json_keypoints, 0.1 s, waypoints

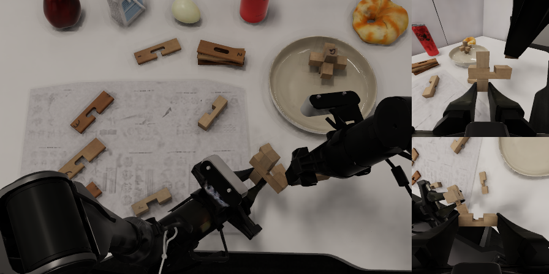R 235 -137 138, 0 33 -95, 30 -90 -31, 69. L 235 -53 79, 61 -68 -41, -74 -67 2, 19. Camera -1 26 859, 37 0 -93, 4 -100 1
{"right": {"points": [235.0, -175.9, 251.2, 221.4, -96.7, 151.6, 247.8, -177.0, 123.9]}, "left": {"points": [161.8, 28.7, 128.0, 220.3, -66.3, 79.7, 249.0, -40.3, 78.8]}}

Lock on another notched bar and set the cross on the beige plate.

{"right": {"points": [238.6, -167.7, 242.0, 225.5, -93.2, 141.2, 248.4, -162.3, 116.5]}, "left": {"points": [164.8, 5.4, 113.6, 234.0, -81.3, 66.2, 252.1, -63.0, 66.0]}}
